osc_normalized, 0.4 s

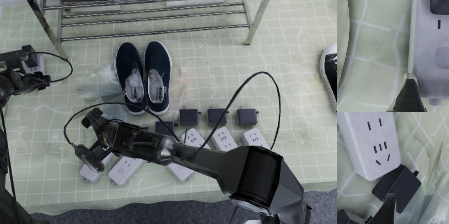R 269 157 111, 43 42 -80, 55 58 60, 83. L 472 394 34, 48 9 -88, 17 -98 0, 51. Camera -3 -6 854, 39 -2 -92, -7 -100 0

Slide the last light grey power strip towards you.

[-0.022, 0.002, -0.007, 0.227, 0.118, -0.172, -0.66, -0.257, -0.121, -0.004, 0.007, -0.002, -0.166, 0.05]
